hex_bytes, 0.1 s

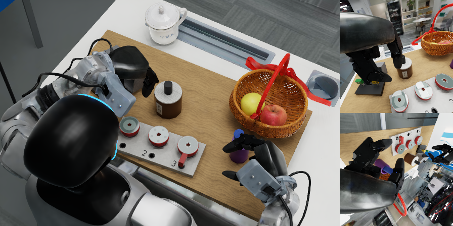R 122 1022 569, -76 59 26, 4 -36 93, 38, tips 11 62 136, 7 107 128, -39 46 65. L -77 1031 748, 7 100 -5, -94 5 -34, 25, tips 0 -66 123, 4 -103 124, -41 -44 58. Camera 1216, 0 83 56, 100 0 0

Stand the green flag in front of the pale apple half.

8008008008008008008AF8008008008008008008008008006E48558188207FB706AE2800800800800800800800800800
